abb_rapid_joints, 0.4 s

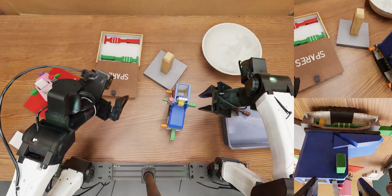R joints -6 77 63 -73 -36 94, 237 -176 189, 11 58 -81, -99 17 -1, 44. L joints -17 49 52 -41 14 3, 249 125 270, 64 -47 -61, -51 -85 11, 94. Camera 55 23 816, 30 -1 -95, 0 -100 1
T_ROB_R: MoveAbsJ [-6.4,77.3,62.6,-73.2,-36.5,94.1], vmax, fine, tool0;
T_ROB_R: g_MoveTo 44.2;
T_ROB_L: MoveAbsJ [-17.4,48.7,51.5,-41.5,14.2,2.8], vmax, fine, tool0;
T_ROB_L: g_MoveTo 94.3;

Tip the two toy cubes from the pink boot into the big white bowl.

T_ROB_R: MoveAbsJ [-6.4,77.5,62.6,-73.2,-36.5,94.1], vmax, fine, tool0;
T_ROB_R: g_MoveTo 44.1;
T_ROB_L: MoveAbsJ [-9.4,48.1,54.8,-49.6,-0.3,-6.7], vmax, fine, tool0;
T_ROB_L: g_MoveTo 95.1;
